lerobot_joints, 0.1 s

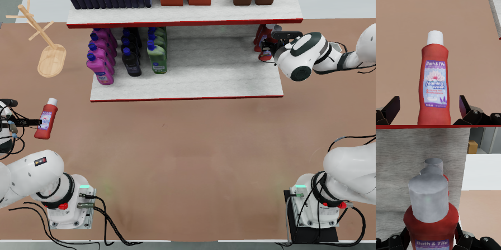R joints -31 27 43 -122 -150 150 141, 686 -394 170, 87 1 -48, 1 -100 1, 65. L joints 28 -11 9 -167 -65 160 101, 297 731 92, 39 -13 -91, -6 -99 12, 88. Camera -94 15 1044, 36 0 -93, 0 -100 0
{"right_j1.pos": -31.5, "right_j2.pos": 26.8, "right_j3.pos": 43.3, "right_j4.pos": -122.2, "right_j5.pos": -150.1, "right_j6.pos": 149.9, "right_j7.pos": 141.4, "right_grip.pos": 74, "left_j1.pos": 27.6, "left_j2.pos": -11.4, "left_j3.pos": 9.5, "left_j4.pos": -167.3, "left_j5.pos": -65.1, "left_j6.pos": 159.9, "left_j7.pos": 100.8, "left_grip.pos": 99}

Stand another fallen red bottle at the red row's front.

{"right_j1.pos": -30.1, "right_j2.pos": 32.0, "right_j3.pos": 42.3, "right_j4.pos": -117.5, "right_j5.pos": -150.1, "right_j6.pos": 149.8, "right_j7.pos": 138.6, "right_grip.pos": 28, "left_j1.pos": 24.5, "left_j2.pos": -1.9, "left_j3.pos": 9.6, "left_j4.pos": -162.4, "left_j5.pos": -77.3, "left_j6.pos": 161.1, "left_j7.pos": 111.0, "left_grip.pos": 100}
